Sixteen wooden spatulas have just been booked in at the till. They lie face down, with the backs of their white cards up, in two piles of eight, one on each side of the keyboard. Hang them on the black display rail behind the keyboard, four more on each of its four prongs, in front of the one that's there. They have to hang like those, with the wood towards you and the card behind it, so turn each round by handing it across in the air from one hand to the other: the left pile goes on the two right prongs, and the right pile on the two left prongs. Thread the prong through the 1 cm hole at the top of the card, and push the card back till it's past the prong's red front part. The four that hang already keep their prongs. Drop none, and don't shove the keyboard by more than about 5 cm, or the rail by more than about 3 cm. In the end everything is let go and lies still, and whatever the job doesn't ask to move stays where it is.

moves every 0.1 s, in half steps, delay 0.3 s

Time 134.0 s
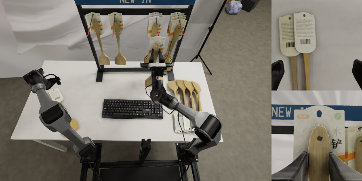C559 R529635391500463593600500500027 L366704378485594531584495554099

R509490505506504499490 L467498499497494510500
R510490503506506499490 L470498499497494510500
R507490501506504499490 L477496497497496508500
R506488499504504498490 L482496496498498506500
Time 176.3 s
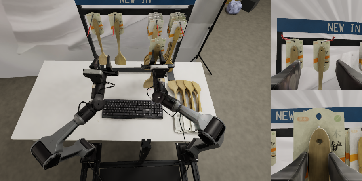C559 R529633388497462593600502504027 L464630376507469595600498492050

R504494514504506495490 L494498511505498504500
R506494515505508497490 L493500512
R505494517504508495490 L490502515
R503496512504506495490 L497504513
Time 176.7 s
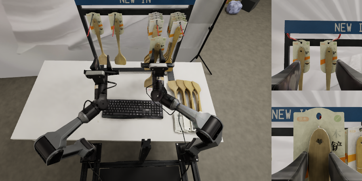C559 R529633390500462593600501500027 L462632378500465594600499499050

R501494508504504495490 L503506510498500506500
R501494506505504494490 L507506508498500506500
R499494504505502494490 L505506507499500507500
R499494504504502495490 L505506507
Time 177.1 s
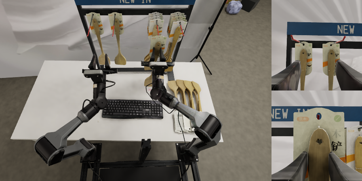C559 R530633392502462593600502498027 L460631379500464593600498500050

R498494503504502495490 L505506507
R496494502504502495490 L505504507
R497496500504502495490 L503502502
R498496499
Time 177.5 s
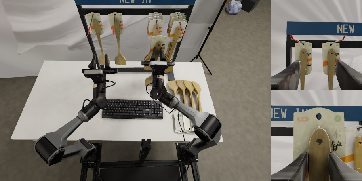C559 R530633393503462593600501498027 L460631379500464593600499500050

R501496498
hold
hold
hold
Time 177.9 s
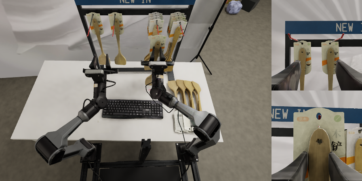C559 R530633393502461592600499497027 L461632380501464593600501499050

R502502504
R503502510
R501502511500502500490
R500502510
R498504509
R500504510
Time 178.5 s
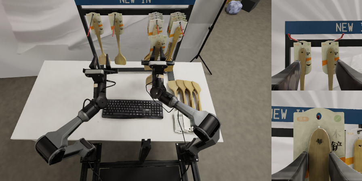C559 R530633393503460592600499496027 L461632380501464593600501500050

R500504510499502502490
R497504510
R497508513
R500510516
